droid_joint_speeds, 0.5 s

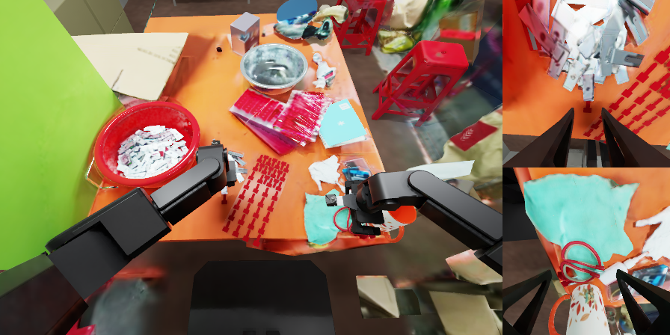R joints -13 44 41 -93 -24 51 67, 392 -264 58, 1 0 -100, 100 -8 1, 99. L joints 25 -18 -55 84 36 55 -82, 486 127 55, 2 1 -100, 12 -99 -1, 41. Torso joints 62. Base. Camera 217 26 642, 49 1 -87, 0 -100 -1

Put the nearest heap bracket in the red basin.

[0.00, -0.08, 0.03, 0.18, 0.23, 0.00, -0.22, 0.01, -0.02, 0.04, -0.03, -0.24, 0.24, -0.08, 0.33, 0.58, 0.000, 0.000, 0.000, 0.000]
